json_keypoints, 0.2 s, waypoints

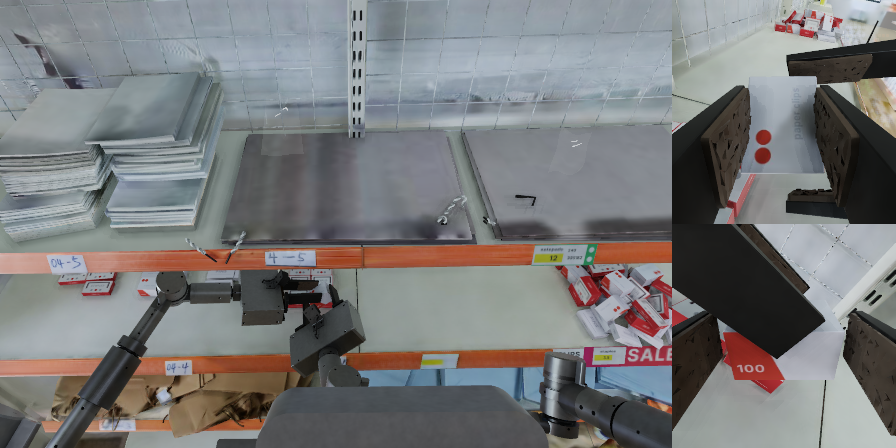R 462 88 81, 95 14 -29, 27 -82 50, 64. L 478 102 91, 18 -95 -25, -96 -22 18, 31. Camera -87 27 918, 68 2 -73, 0 -100 -3
{"right": {"points": [348.8, 70.8, 115.8, 451.1, 121.9, 60.6, 473.9, 53.3, 102.3]}, "left": {"points": [457.0, 215.9, 121.3, 453.7, 96.0, 95.7, 502.4, 107.3, 86.8]}}

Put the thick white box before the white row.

{"right": {"points": [348.8, 70.6, 115.8, 451.1, 121.9, 60.4, 474.0, 52.9, 102.3]}, "left": {"points": [457.0, 215.9, 121.3, 456.9, 96.7, 95.1, 499.2, 106.5, 87.4]}}
